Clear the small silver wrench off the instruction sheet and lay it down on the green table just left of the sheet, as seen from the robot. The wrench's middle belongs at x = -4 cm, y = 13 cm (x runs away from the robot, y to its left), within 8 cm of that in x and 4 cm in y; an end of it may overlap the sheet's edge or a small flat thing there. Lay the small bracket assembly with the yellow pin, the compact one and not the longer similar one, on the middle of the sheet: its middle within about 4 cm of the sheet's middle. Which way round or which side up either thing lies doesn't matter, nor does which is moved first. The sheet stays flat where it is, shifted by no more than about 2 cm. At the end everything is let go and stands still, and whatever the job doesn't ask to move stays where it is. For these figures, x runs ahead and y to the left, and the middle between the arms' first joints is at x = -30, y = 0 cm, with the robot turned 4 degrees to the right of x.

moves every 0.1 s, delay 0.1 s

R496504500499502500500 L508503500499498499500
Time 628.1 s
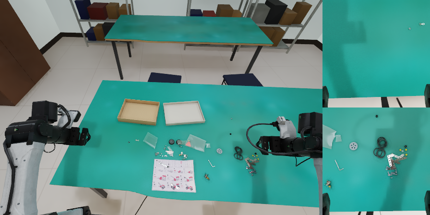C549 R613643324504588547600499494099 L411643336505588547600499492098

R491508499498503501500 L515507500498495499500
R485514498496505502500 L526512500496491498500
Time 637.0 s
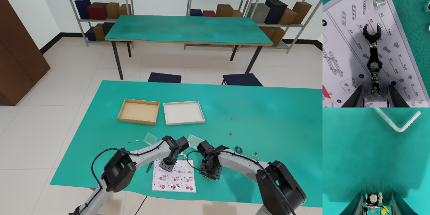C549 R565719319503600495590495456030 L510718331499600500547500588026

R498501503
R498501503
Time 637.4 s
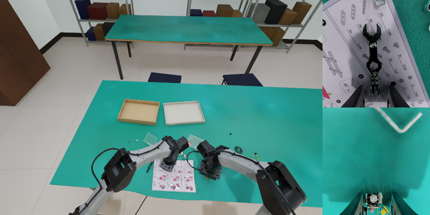C549 R565719319503600495590495457030 L510718331499600500547500588026

R498501503
R499501503
R499501503
R498501503
R498501503
R498501503
R499501503501501501480 L500500500500500500482
R498501503501501501480 L500500499500500500482
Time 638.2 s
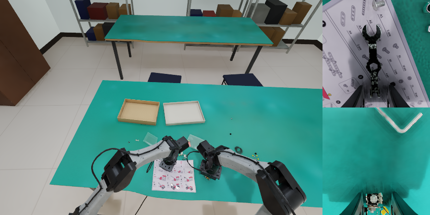C549 R564719319503600496590496457025 L510718331499600501547500588021

R500500500500501499489 L500500499500500500492
R502500497
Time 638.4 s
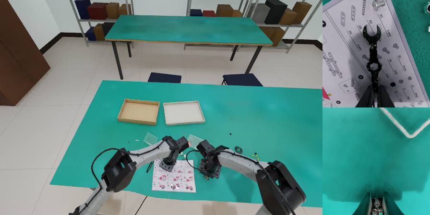C549 R563719320501600497590498457014 L510718331499600501547500588008

R503500497
R503500498
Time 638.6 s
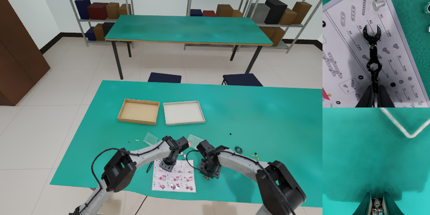C549 R563719320501600497590498457014 L510719331499600501547500588008

R502494499500500499505 L500493500
R502489499 L500488500
R502478499 L500477500
R502468498 L500467500
R501469500 L502469501
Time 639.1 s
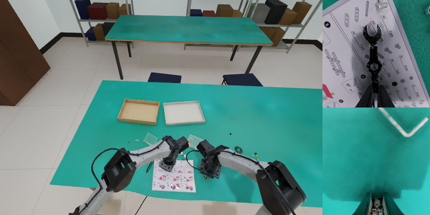C549 R564718320503600496590496457014 L509717331498600500547501588008

R501475499 L501476501
R501481498 L499484500
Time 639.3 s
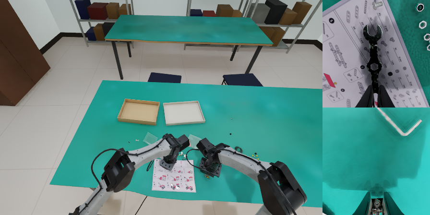C549 R564715320503600496590496457014 L510714331498600500547501588007

R501484498 L500486500
R500484499 L502486501
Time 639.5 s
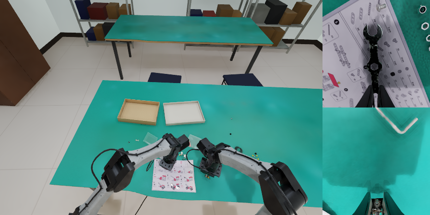C549 R564715320503600495590495457014 L509714330497600499547502588007

R499484500 L503486502
R499486502 L503486503502500497500
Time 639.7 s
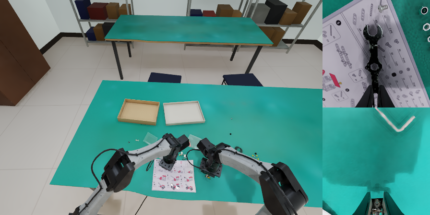C549 R564714319503600495590495457014 L509714330497600499547503588007

R499491502 L503488503502500497500
R500497500 L502490501
